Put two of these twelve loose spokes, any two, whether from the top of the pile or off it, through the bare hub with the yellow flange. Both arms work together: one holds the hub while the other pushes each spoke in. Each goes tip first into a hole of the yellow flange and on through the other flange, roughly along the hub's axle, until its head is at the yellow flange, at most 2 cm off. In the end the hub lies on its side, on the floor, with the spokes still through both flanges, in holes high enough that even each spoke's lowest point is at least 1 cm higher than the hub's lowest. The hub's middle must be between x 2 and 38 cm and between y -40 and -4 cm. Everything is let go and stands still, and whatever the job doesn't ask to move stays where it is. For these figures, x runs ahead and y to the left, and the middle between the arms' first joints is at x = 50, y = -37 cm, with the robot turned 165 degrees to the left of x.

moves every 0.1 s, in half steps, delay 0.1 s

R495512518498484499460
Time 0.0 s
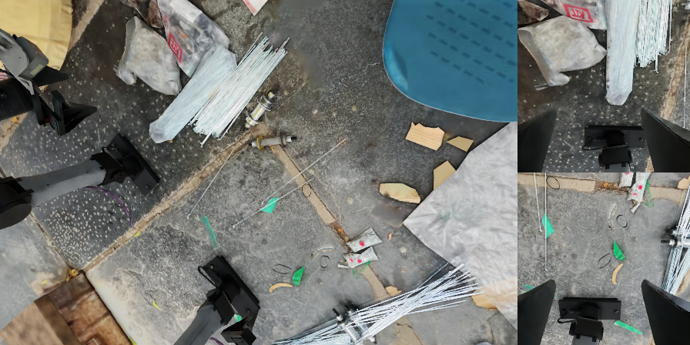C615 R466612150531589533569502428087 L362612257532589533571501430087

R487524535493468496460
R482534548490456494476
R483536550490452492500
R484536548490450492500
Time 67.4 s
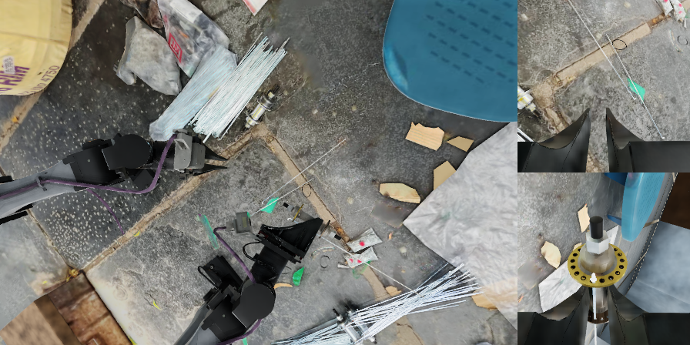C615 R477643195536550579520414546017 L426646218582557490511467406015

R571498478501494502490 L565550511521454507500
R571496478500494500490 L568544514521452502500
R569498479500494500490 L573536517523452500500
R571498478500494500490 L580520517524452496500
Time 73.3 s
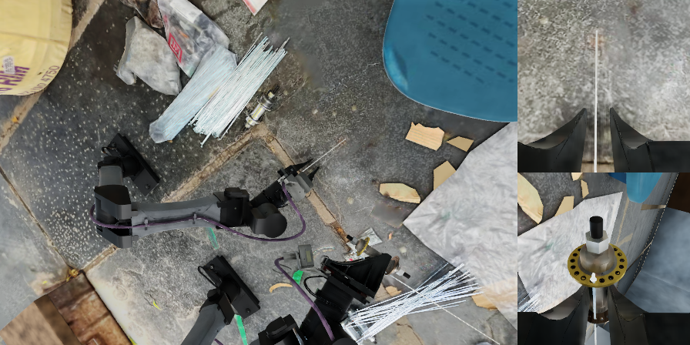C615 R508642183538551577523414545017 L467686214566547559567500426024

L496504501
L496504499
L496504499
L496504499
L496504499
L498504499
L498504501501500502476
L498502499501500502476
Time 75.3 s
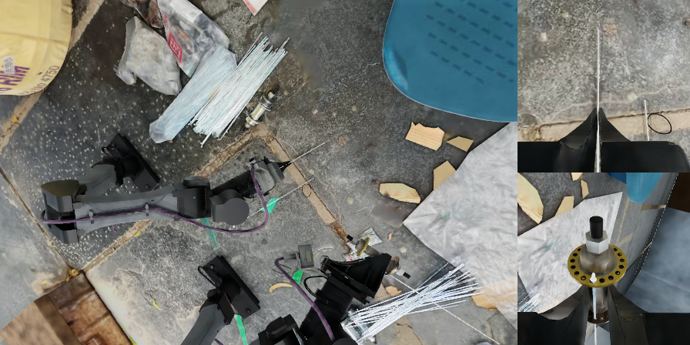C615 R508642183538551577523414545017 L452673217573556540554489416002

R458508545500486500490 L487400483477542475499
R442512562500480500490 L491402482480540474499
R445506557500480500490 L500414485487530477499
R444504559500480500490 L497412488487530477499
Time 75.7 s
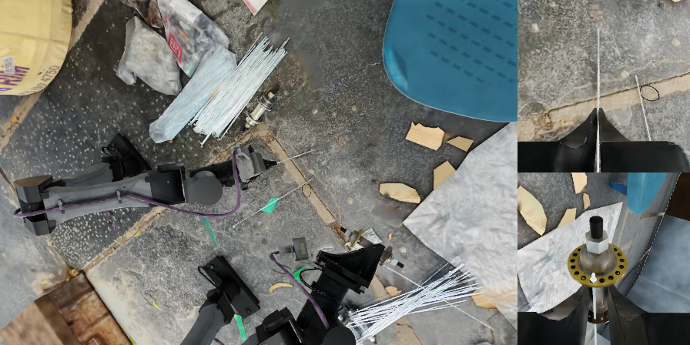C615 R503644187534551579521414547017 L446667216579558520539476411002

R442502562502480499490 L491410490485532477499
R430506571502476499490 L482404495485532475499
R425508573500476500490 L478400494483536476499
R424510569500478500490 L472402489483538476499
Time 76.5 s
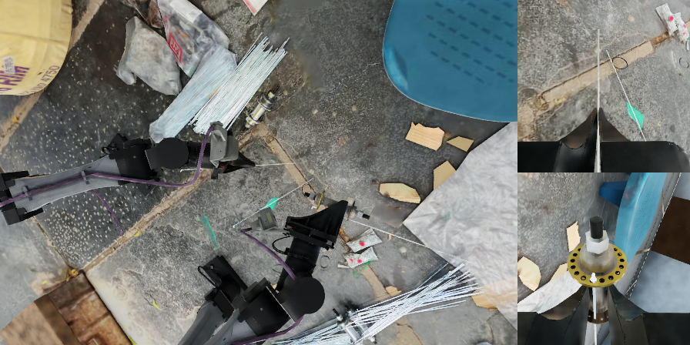C615 R484648205518551584511414550017 L435657217584553486514454412002

R464488514 L472406483486538473499
R489470505505500496490 L466406480484542473499
R492466502505500495490 L485408483484540473499
R492468502505498495490 L514402477488538470499
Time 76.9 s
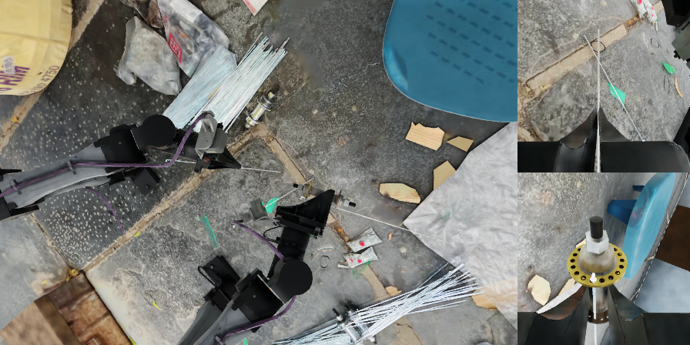C615 R479651208515553583512415552017 L429653216582548467501443418002

R493466504505498495490 L541406474496530472499
R493472504505498496490 L549426482500520477499
R495484504 L546446487503512482499
R495494504 L542452488504510484499
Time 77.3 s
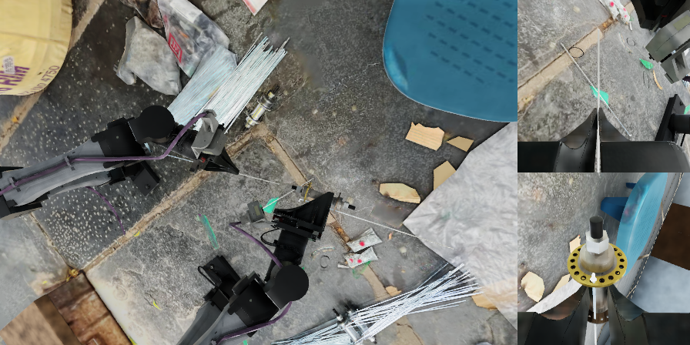C615 R479648207517551584511414550017 L432647214580541456489438422002

R495498504 L541448491503508482499
R495498504 L540446493503506482499
R497498503 L538446494503504482499
L540444493505504482499
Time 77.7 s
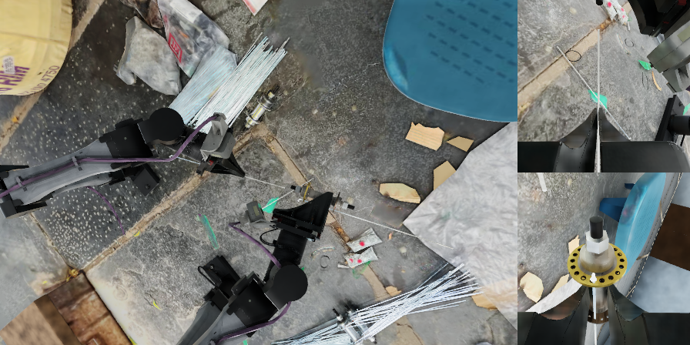C615 R478647208516551584510414550017 L435648212579541454488438423002

L540444495505504482499
L537446500506504484499
L532448502506502484499
L526448503506502484499
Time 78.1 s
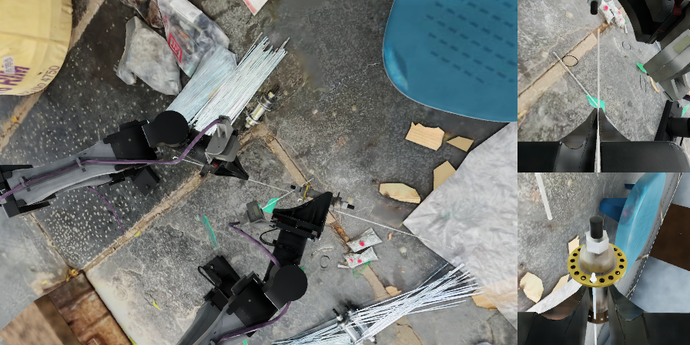C615 R478647208516551584510414550017 L437647211579540453486438423002

L523450502506502484499
L523450502506502484499
L523450502506502484499
L519458501505502486499
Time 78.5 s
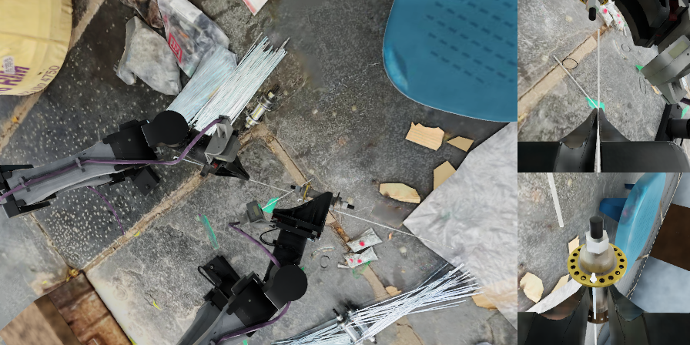C615 R478647208516551584511414550017 L439645211580539454485438423002

L510472499504502491499
L504486499
L502490499
L500492500
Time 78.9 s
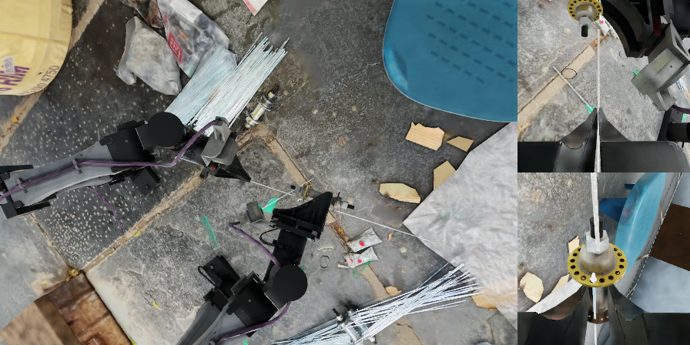C615 R478647208516551584511414550017 L440642212581536454482440422002

L499494498
L499496498
L499496498
L498496499
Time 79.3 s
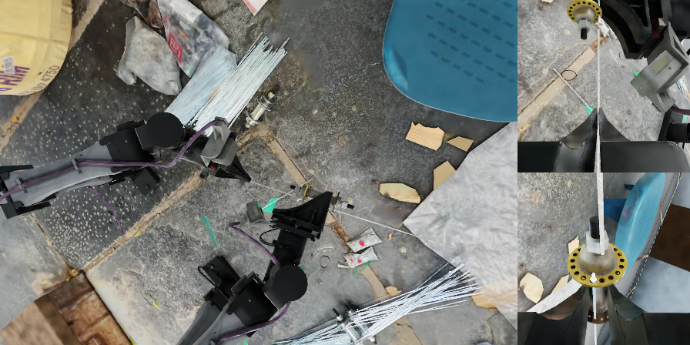C615 R478647208516551585510414550017 L441641212581536454482440422002

L498496499
L498496499
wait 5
R494498502
R488498503499500496490
R485500504
R484504500497500497490
R491512496
R498516492495504497490
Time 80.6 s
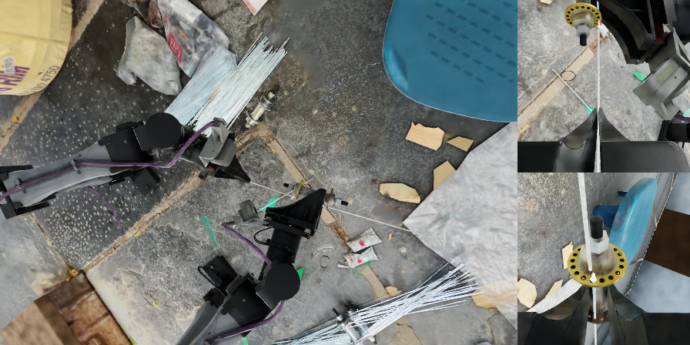C615 R475645210514549586508413549017 L441641212581536454481441422002

R501522489496504499490
R503524489494504500490
R505522488494504500490
R506520490496504499490
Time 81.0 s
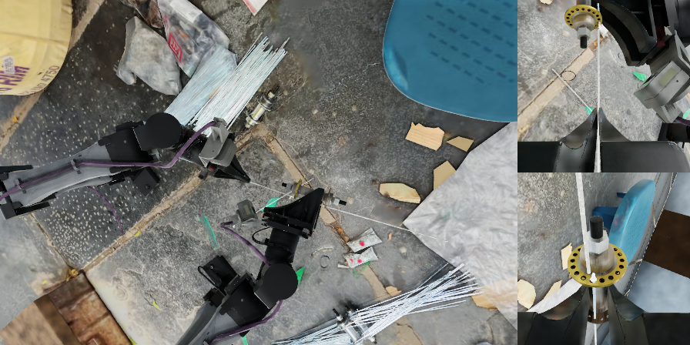C615 R474645210514549586507413549017 L441640212581536454481441422002

R504518491496504499490
R504518491496504499490
R504518493494504500490
R503516495
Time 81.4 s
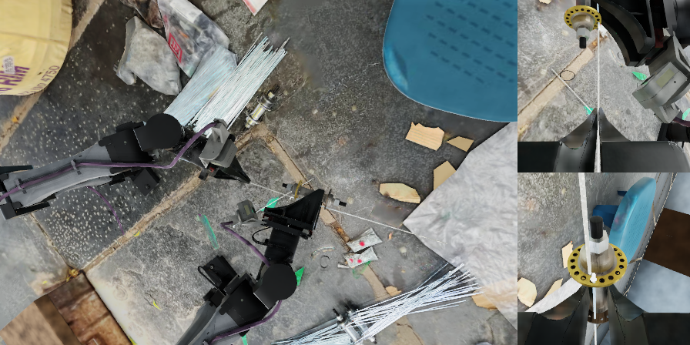C615 R474645209515549586507413549017 L440641211581536453481441422001

R501512498
R499510498
R499502502
R499500504
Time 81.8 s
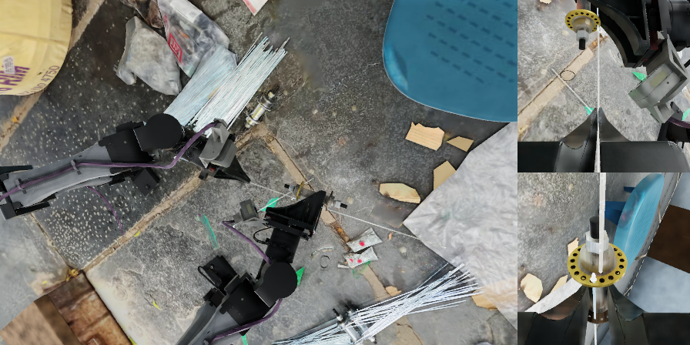C615 R475647208517551584508414551017 L441641211581536453481441422001

R499498504
R499498504
R499498504
R499498504
R499498504
R499498504
R499498504
R499498504
R494500502502498501490
R488500501
R487500499503500503490
R489500497
R492502494
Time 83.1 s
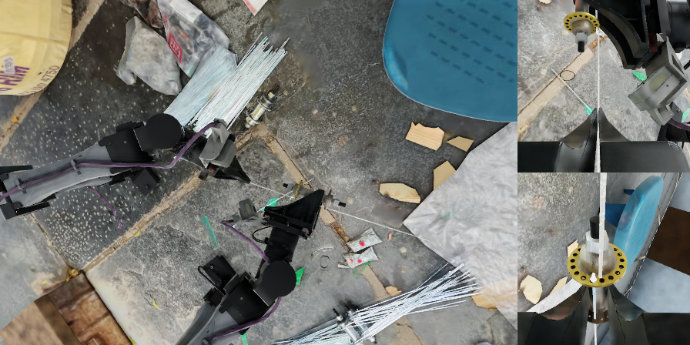C615 R474647208516551584508414551017 L440641211581536453481441422001

R494502493
R494502493
R494500493
R494502493
R495498495
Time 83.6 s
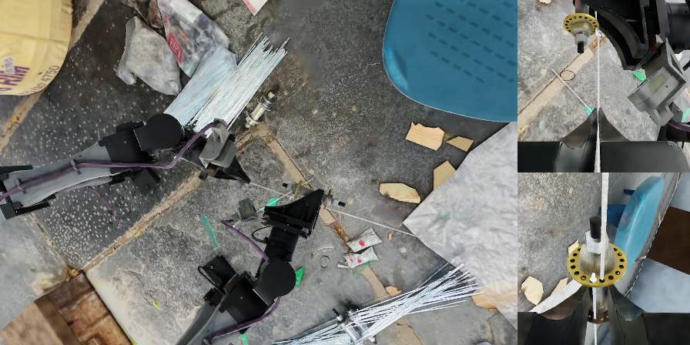C615 R474648208516552584508414551017 L440641211581536453481441422001

R497494497
R498488499
R498488499
R498490499
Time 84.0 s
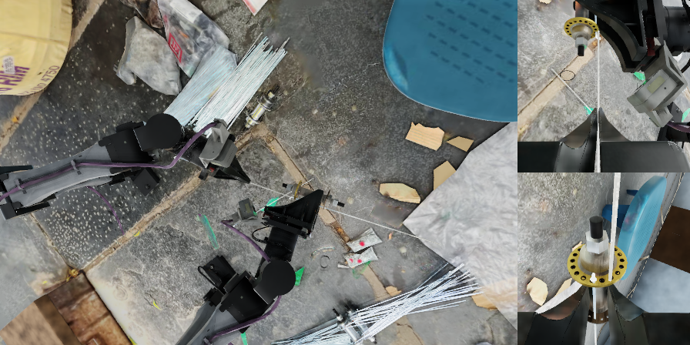C615 R473648208516552584510414551017 L441641211581536453481441422001

R498494501
hold
hold
hold
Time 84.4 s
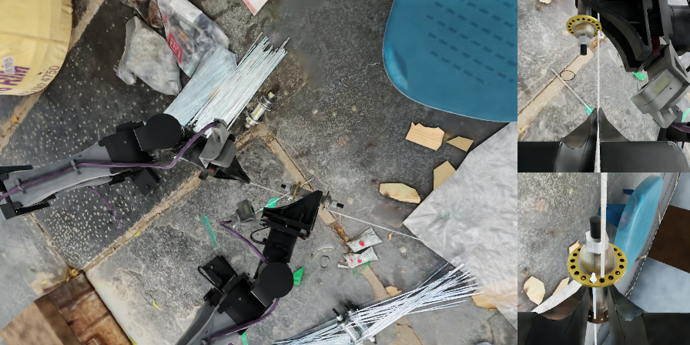C615 R473647208516551585509414550017 L440641211581536453481441422001

hold
R494500502
R488500503
R485498504
R492496500
R494496502
R497496503
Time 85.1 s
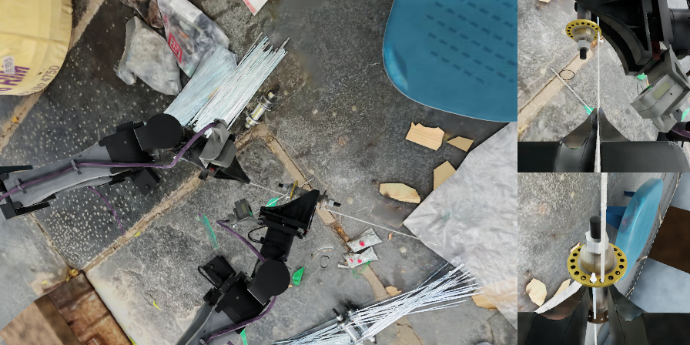C615 R471647208516551585509414550017 L440641211581536453481441422002

R502498499
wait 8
R496500499
R488502501
R476502504
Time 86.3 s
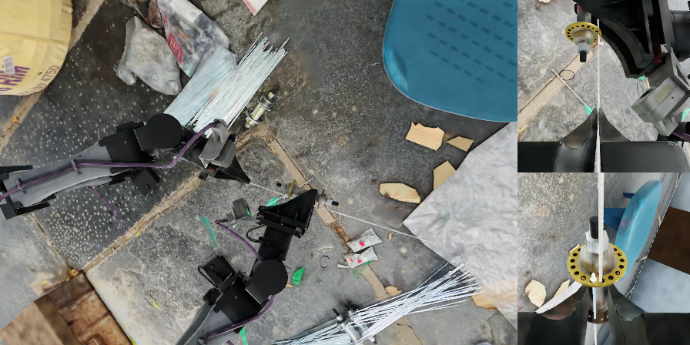C615 R470647208516551585509414550017 L440641211581536453481441422002

R469504507
R476504504
R482504501
R484504500
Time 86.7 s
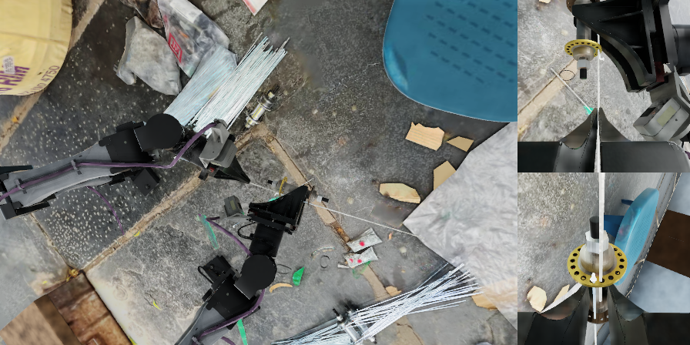C615 R465647210515551585508414550017 L440641211581536453481441422002

R484504500
R484504502
R490504501
R490504501
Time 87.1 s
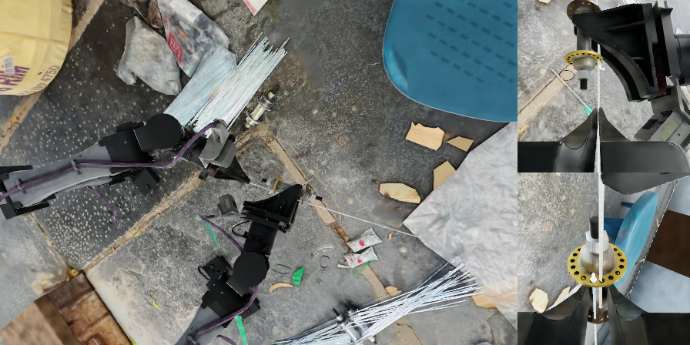C615 R462647210515551585508414550017 L440641211581535453481441422002

R490504501
R486504502498504499490
R492504500
R498504499
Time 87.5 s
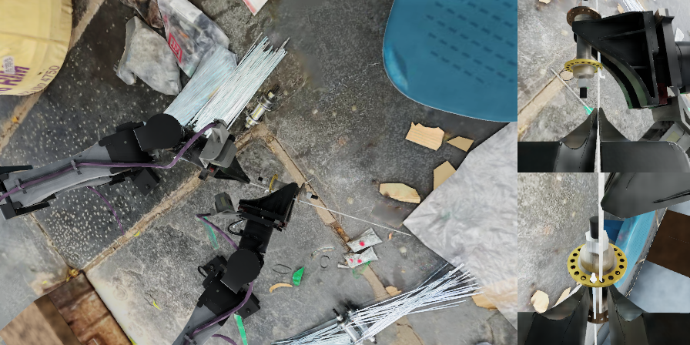C615 R460647211516551585508414550017 L440641211581535453481441422002

R503504497
R503504497
R501504498
R501504498
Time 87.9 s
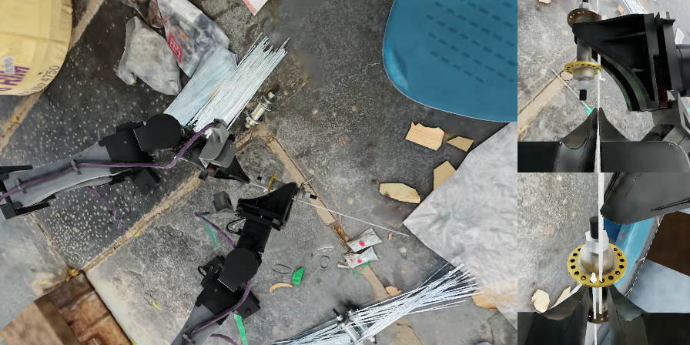C615 R460647211517551584509414550017 L440641211581535453481441422002

R502504499
hold
hold
R492502502
R487504504
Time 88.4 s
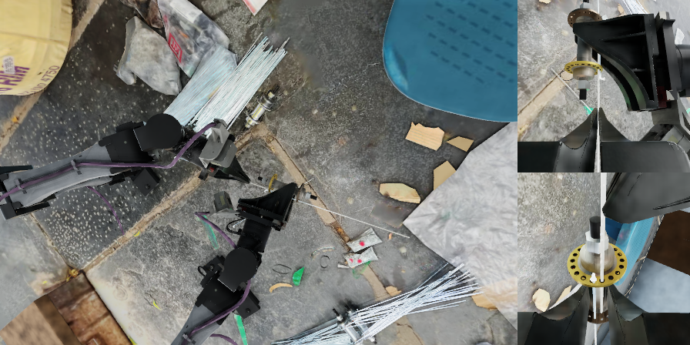C615 R460647210517551584509414551017 L440641211581536453481441422002

R483502505
R483500505
R485500504
R485500504
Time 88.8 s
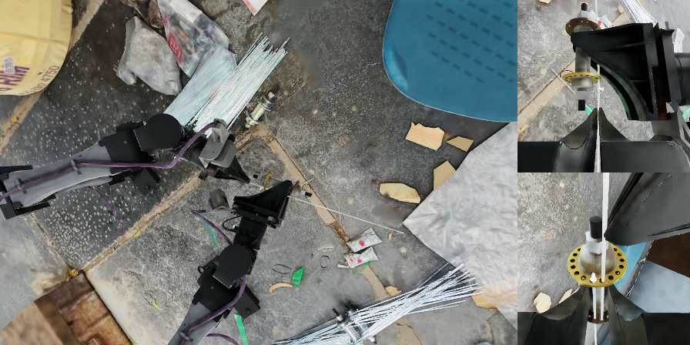C615 R457647211516552584508414551017 L440641211581536453481441422002

R490498503
hold
hold
hold
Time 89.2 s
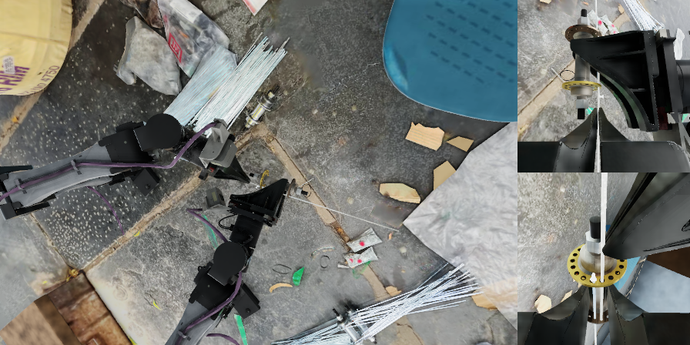C615 R455647212517552584508414551017 L440641211581536453481441422002

hold
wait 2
R490500503
R478502504
R482502503
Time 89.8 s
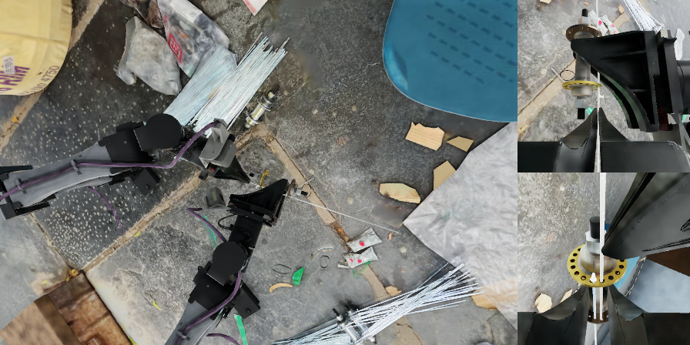C615 R454647212517552584508414551017 L440641211581536453481441422002

R492500500
L500500500500500500514
L500500500500500500510
L500500500500500500507
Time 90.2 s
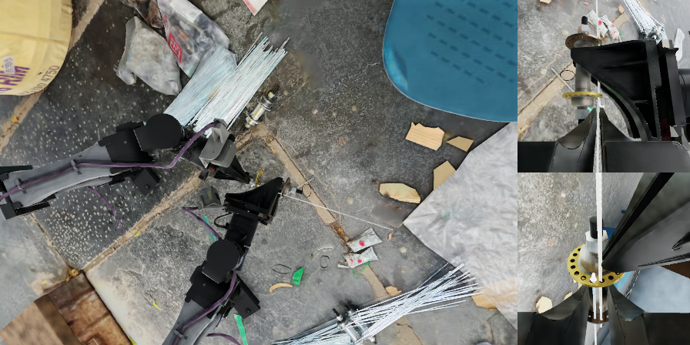C615 R452647212517551584508414551017 L440641211581536453481441422008

hold
hold
hold
L503476518
L503452534
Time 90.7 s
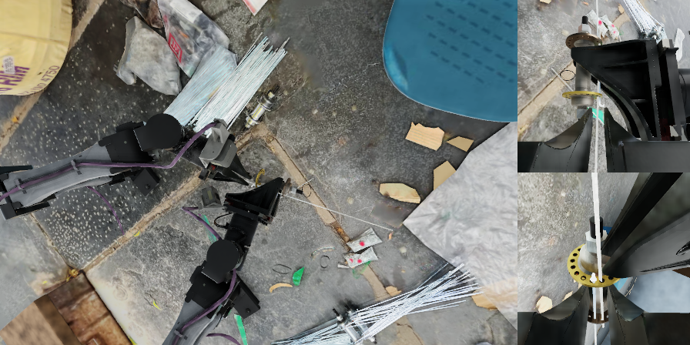C615 R452647212517551584508414551017 L440641211581536453482440422012

L508450535
L479468537503502497521
L446492531501504504521
L449496525501504502513
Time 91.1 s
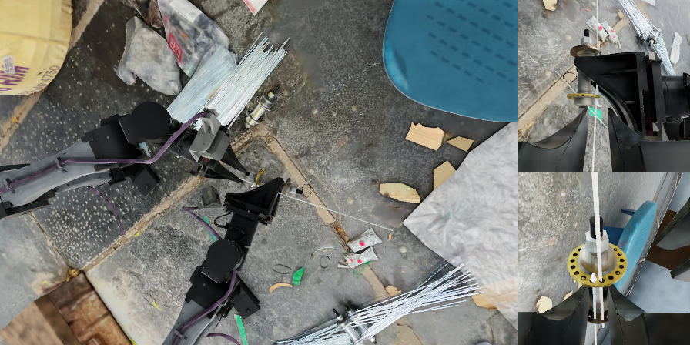C615 R452647212517551584508414551017 L439634216581538454484440422026

L439490519503508497500
L423504507502512501500
L409520509503514503500
L435518505504512499500
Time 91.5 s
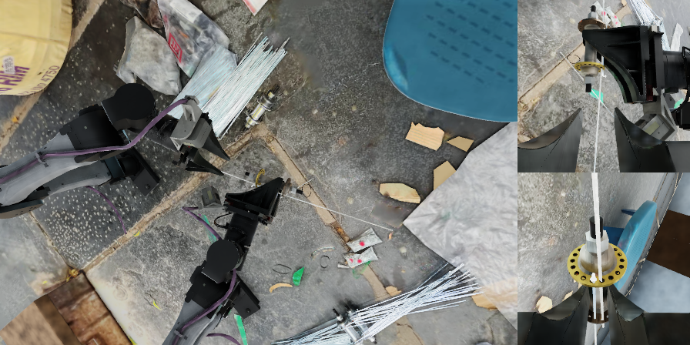C615 R452647212517551584508414551017 L429633220579541454486439422032

L437516505504514499500
L426520504502514501500
L411522510503514503500
L438514507505512496500
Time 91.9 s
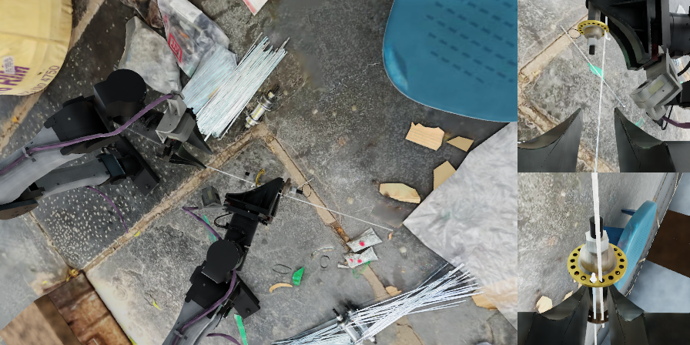C615 R452647212517551584508414551017 L417636222574545451486438422032

L439514504507514494500
L430520501504514499500
L422522505504512499500
L442516508507512494500
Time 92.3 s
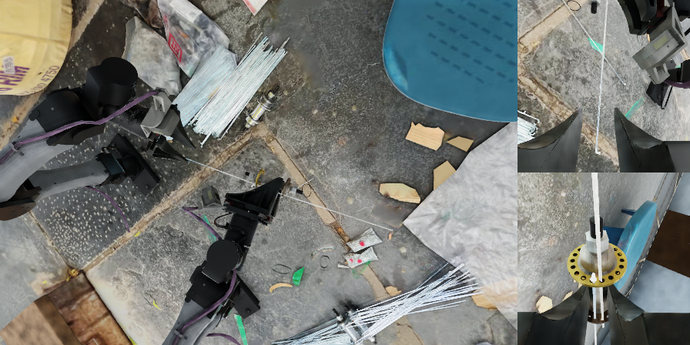C615 R452647212517551584508414551017 L406638224570549448486438423032

L458520497506510492500
L466526489504510493500
L468528482498506494500
L471524485497504497500
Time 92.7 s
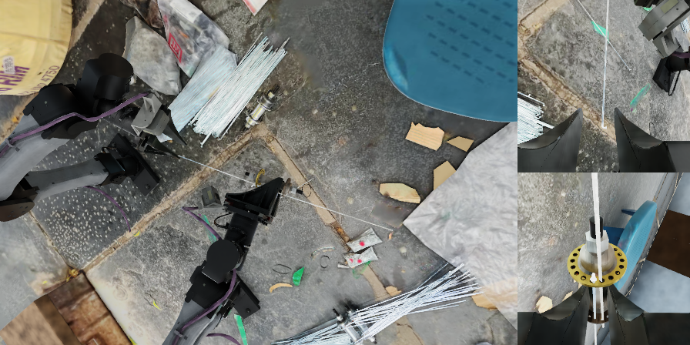C615 R452647212517551584508414551017 L399641224568551448483441421032

L475520486497504497500
L480516487497504497500
L480516487
L479516485495502497500
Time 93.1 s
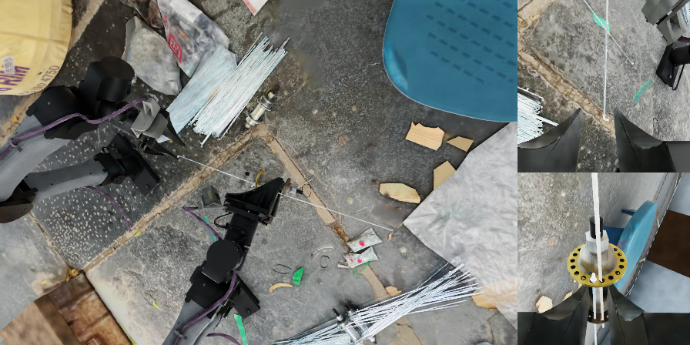C615 R452647212517551584508414551017 L396644223568551447482442421032

L479516485493502498500
L482512486493502498500
L487508489493500498500
L489506491493500498500
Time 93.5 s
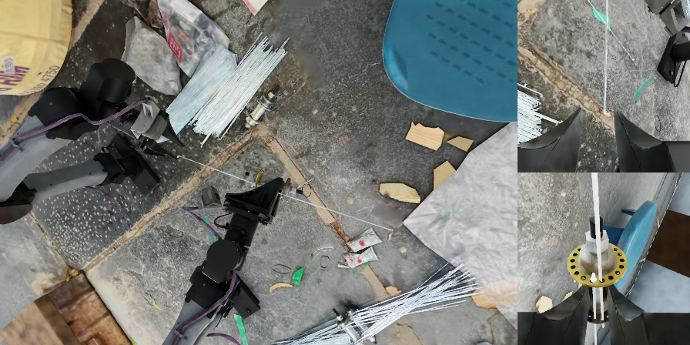C615 R452647212517551584508414551017 L394646222567551447481442421032

L491504490493500498500
L491504490493500498500
L493504489494500500500
L496502493
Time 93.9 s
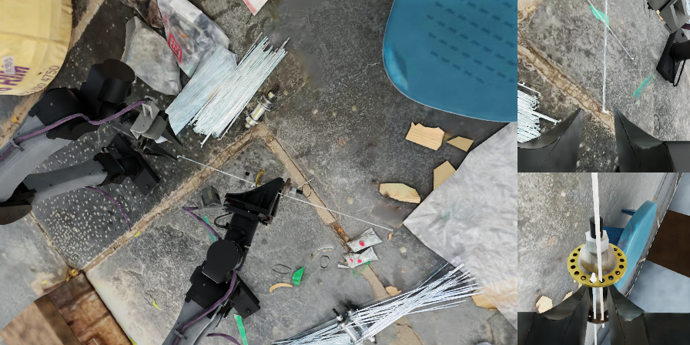C615 R452647212517551584508414551017 L394646222568551446481441421032

L497500497
hold
hold
L499500498500500500467
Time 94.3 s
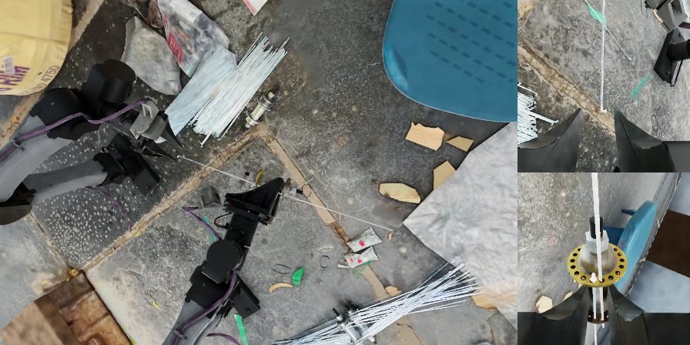C615 R452647212517551584508414551017 L393646221568549446481440422032

L500500500500500500467
L500500500500500500485
L500502500500500500495
L500502500500500500495
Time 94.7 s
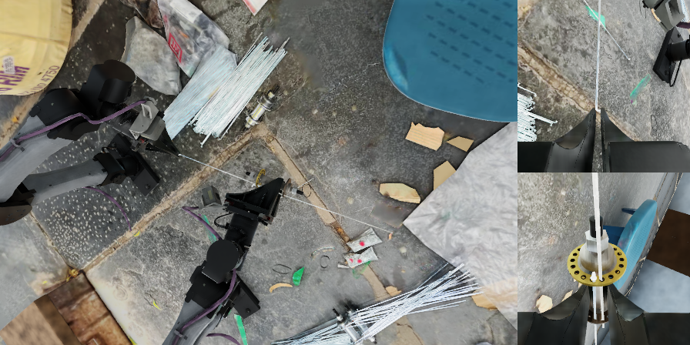C615 R453647212518552584508414551017 L393646221568549445481440422005

L500502500500500500495
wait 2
R475512509
R453522517
R429522522
R420520520
R423516515499506502490
